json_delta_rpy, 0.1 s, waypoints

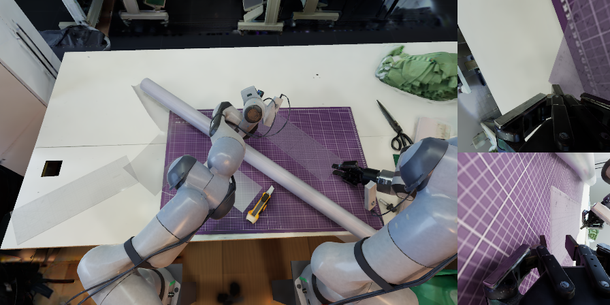R 429 -437 33, 49 73 -48, 38 32 87, 35. L 814 -130 18, 71 -16 -69, -60 37 -71, 0. Camera 8 32 1056, 45 -1 -89, -3 -100 0

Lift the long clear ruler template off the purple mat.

{"right": {"position": {"x": 6.0, "y": 9.8, "z": 2.2}, "rotation": {"roll": -1.1, "pitch": 0.4, "yaw": -0.6}, "grip": 0.41}, "left": {"position": {"x": -9.5, "y": 5.3, "z": -28.4}, "rotation": {"roll": 0.7, "pitch": 2.8, "yaw": 0.3}}}
